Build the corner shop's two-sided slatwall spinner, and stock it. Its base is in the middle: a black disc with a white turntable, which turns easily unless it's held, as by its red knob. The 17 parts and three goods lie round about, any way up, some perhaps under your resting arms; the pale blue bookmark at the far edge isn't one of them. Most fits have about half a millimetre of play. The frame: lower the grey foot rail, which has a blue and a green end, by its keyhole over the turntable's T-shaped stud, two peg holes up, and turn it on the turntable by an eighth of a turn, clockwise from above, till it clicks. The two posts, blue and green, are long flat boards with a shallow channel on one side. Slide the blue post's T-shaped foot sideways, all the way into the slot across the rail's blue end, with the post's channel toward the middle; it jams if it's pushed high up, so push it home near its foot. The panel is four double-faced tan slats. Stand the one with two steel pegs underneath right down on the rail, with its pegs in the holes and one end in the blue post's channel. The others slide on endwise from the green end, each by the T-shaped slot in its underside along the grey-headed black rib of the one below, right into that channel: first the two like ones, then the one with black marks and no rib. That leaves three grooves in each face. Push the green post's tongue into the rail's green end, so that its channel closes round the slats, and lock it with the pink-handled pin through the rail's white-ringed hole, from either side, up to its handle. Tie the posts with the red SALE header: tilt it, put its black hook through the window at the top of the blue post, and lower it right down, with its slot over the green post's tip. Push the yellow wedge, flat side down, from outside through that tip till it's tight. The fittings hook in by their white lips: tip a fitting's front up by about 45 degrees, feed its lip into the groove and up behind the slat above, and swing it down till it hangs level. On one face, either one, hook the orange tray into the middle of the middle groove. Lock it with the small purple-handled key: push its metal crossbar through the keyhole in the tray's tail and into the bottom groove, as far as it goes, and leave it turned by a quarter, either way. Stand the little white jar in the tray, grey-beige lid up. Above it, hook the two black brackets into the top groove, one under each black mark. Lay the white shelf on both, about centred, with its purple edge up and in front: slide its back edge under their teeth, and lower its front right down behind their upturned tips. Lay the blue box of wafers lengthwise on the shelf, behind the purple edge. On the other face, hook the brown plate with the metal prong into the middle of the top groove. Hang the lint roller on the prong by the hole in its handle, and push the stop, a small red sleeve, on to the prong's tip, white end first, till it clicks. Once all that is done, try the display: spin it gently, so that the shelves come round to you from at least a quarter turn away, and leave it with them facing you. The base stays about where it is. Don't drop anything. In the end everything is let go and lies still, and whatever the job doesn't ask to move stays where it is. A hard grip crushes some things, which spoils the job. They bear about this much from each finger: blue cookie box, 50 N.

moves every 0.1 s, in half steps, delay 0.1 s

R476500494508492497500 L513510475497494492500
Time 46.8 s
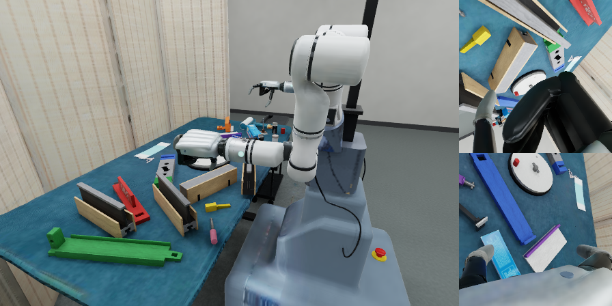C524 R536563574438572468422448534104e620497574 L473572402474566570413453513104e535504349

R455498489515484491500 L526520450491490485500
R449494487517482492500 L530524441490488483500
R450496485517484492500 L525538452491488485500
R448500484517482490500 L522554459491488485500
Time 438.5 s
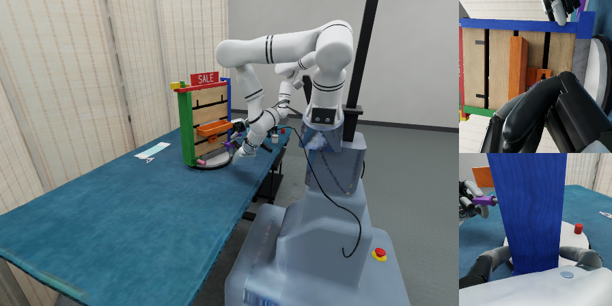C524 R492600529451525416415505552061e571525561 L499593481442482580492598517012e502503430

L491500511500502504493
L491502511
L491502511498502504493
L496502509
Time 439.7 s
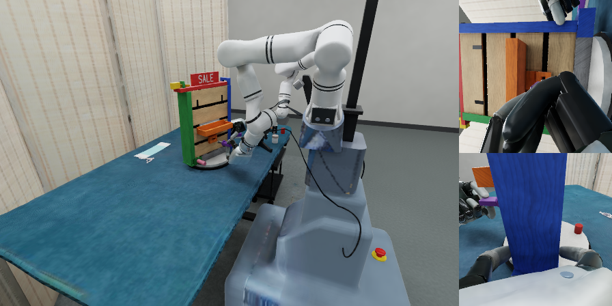C524 R492600529451525416415505552061e571525561 L496593484445480581488598516012e504504433

L501496498508496508493
L501500498505496504493
L498500499
hold
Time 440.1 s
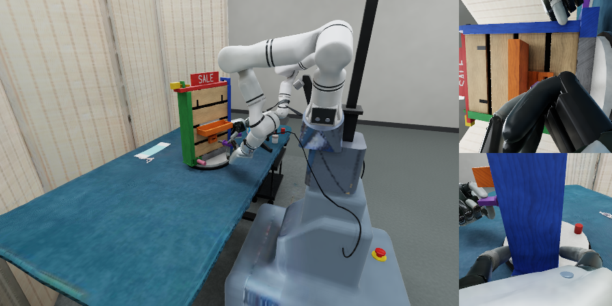C524 R492600529451525416415505552061e571525561 L497593484444476579485597519012e504507432

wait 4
L500498500
L500500500
L489500510
L479500519
L484496517
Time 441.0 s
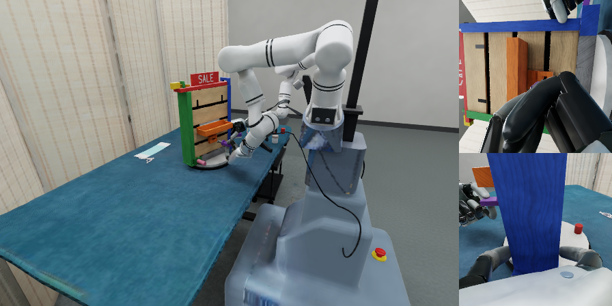C524 R492600529451525416415505552061e571525561 L495593485444476579485597519012e504506433

L487498514
L485500515
L482498516
L490498513
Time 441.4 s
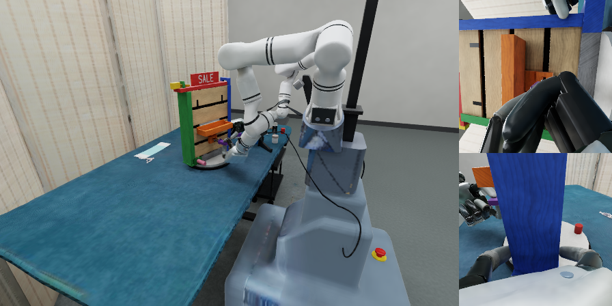C524 R492600529451525416415505552061e571525561 L492593488444476579485597519012e504505433

L493500510
L491500511
L488498512
L490498513
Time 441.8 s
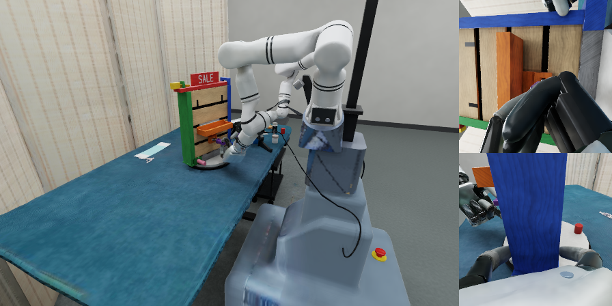C524 R492600529451525416415505552061e571525561 L490593490444476579485597519012e504504434

L494498508
L495496507
L496494505
L496494505
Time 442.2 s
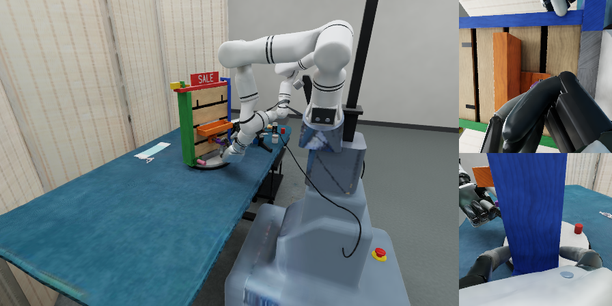C524 R492600529451525416415505552061e571525561 L489594490444477579485597518011e504503434

L496494505
L496494505
L496494505
L496494505
L496494505
L496494505
L496494505
L496494505
L497494503
L498494504498500506493
L498492506492500509493
L498494504503500497493
L498496504517500486493
L496500498509502495493
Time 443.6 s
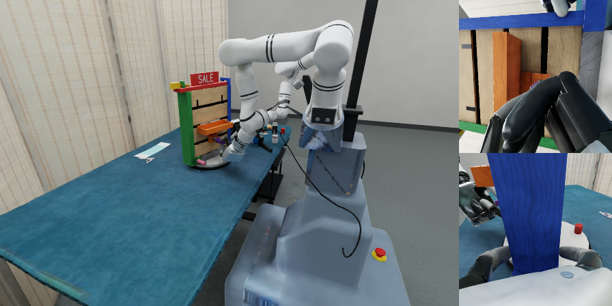C524 R492600529451525416415505552061e571525561 L489593491444476579486597519011e505502435

L498504495493500506493
L500502496487500510493
L504504495487500510493
L505502498501502498493
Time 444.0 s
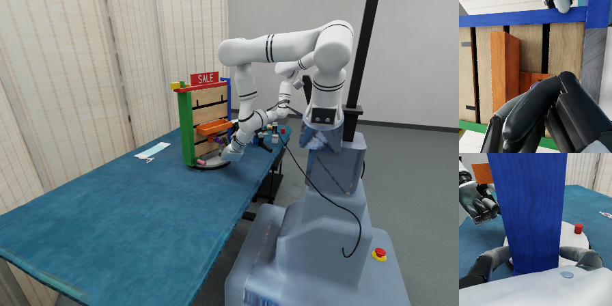C524 R492600529451525416415505552061e571525561 L488593491444477579483597517011e504502434

L506500501515502485493
L503502497507502494493
L503502497493500506493
L505502498494500504493
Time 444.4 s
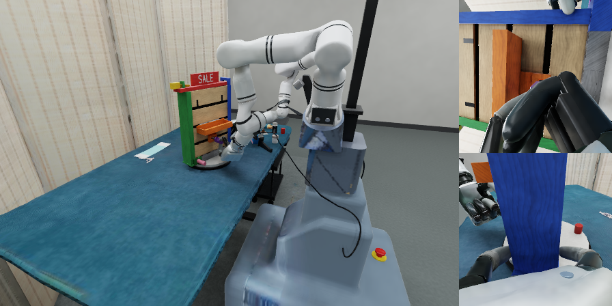C524 R492600529451525416415505552061e571525561 L488592491444475579487597521011e503503431

L507504499
L507504499
L505504498e504500511
L505504498e504500511
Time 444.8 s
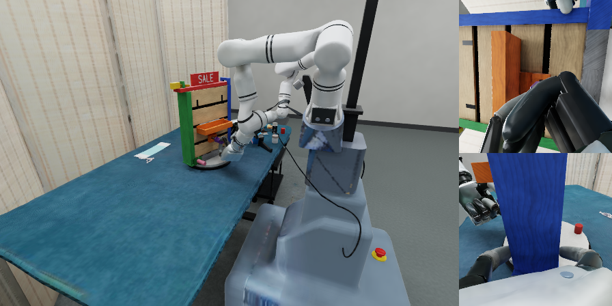C524 R492600529451525416415505552061e571525561 L488592491444475579486597520011e504503433

L504504500
L504504500
L504502500
L503502499
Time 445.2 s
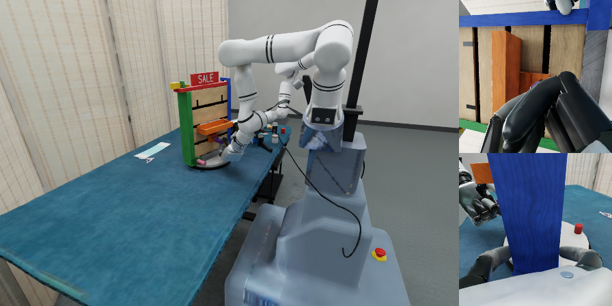C524 R492600529451525416415505552061e571525561 L488592491444475579485597520011e504503434

hold
hold
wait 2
L497500503
L493500506
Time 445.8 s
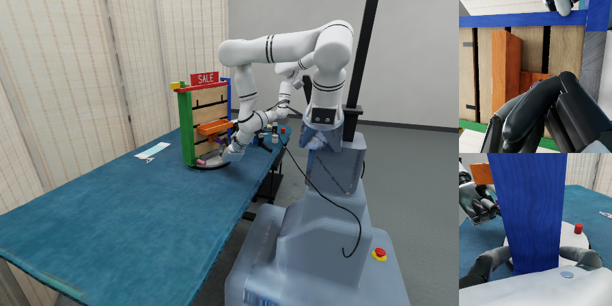C524 R492600529451525416415505552061e571525561 L489593491444476579486597519011e504503434

L492500508
L492500509501500503493
L492498509
L489496510
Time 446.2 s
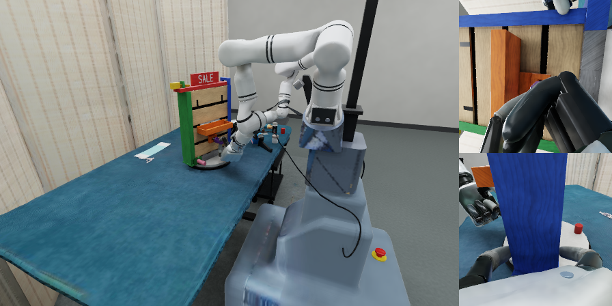C524 R492600529451525416415505552061e571525561 L488593492444476580485597519011e504503435

L486494513
L485494515
L488494512
R501500494 L490494509
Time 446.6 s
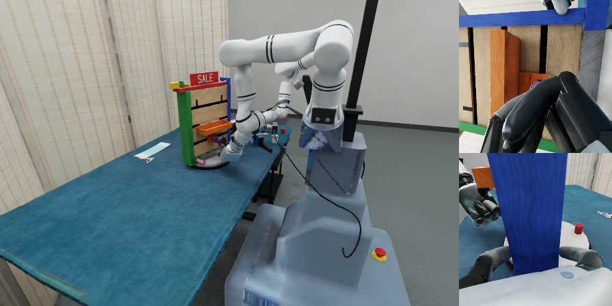C524 R492600530450525417415505553061e571525561 L487593493445476580485597519011e505503435

R501500492 L491494507
R503500493 L491492507
R503500493 L491492507
R501500492 L491494507
R501500492 L491494507
R503500493 L491492507
R503500493 L491492507
R501500492 L491494507
R501500492 L491494507
R503500493 L491492507
R503500493 L491492507
R501500492 L494496504
R501500492 L497498503
R503500493 L500498500503500503494
R503500493 L503500499
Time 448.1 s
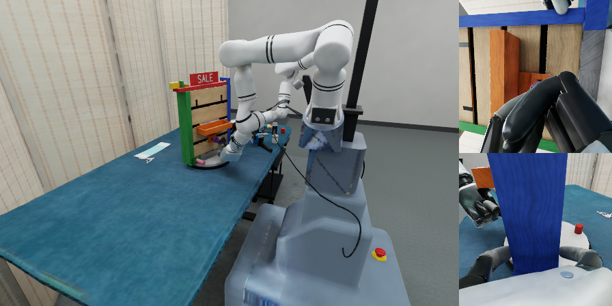C524 R492600530450525417415505553061e571525561 L487594493445475580485597519011e505503435

R501500492 L499500502
R501500494 L493500506
R502500494 L492500509
R503500493 L489498510
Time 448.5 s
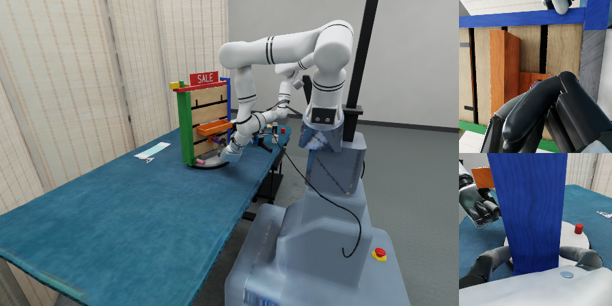C524 R492600530450525417415505553061e571525561 L487594493445474580484597520011e505504435

R501500492 L486498513
R501500492 L483498514
R502500490 L486498513
R503500488 L486498512
